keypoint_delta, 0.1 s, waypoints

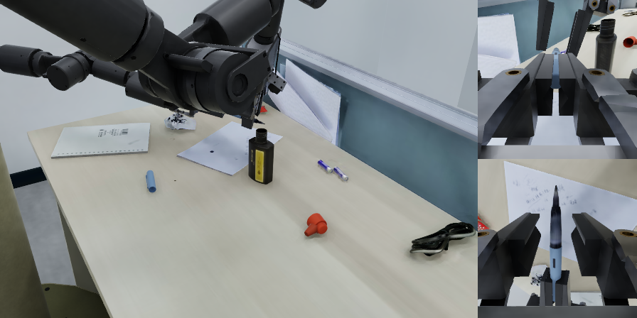R 26 410 901, -9 92 39, -38 33 -87, 28. L -43 408 931, 92 19 -34, -36 13 -92, 4. Camera 511, 0 50 87, 100 0 0

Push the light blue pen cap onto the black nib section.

R494490491502493519497508476 L485497506503498504499502496
